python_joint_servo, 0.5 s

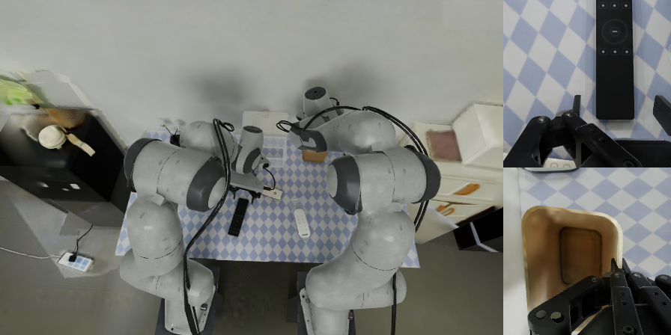R joints 5 18 0 -121 -21 136 -69, 570 -245 128, 0 -26 -97, -100 3 -1, 3. L joints -15 18 -9 -136 -4 129 -10, 349 74 42, -41 9 -91, 22 98 0, 75. Camera -93 23 1136, 48 2 -88, 5 -100 1
right.servo_j([0.096, 0.310, -0.005, -2.105, -0.370, 2.369, -1.204])
right.gripper.move(0.003)
left.servo_j([-0.258, 0.308, -0.157, -2.368, -0.068, 2.248, -0.174])
left.gripper.move(0.075)

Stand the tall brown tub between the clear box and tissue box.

right.servo_j([0.096, 0.283, 0.001, -2.104, -0.357, 2.334, -1.213])
right.gripper.move(0.030)
left.servo_j([-0.260, 0.356, -0.151, -2.373, -0.061, 2.303, -0.171])
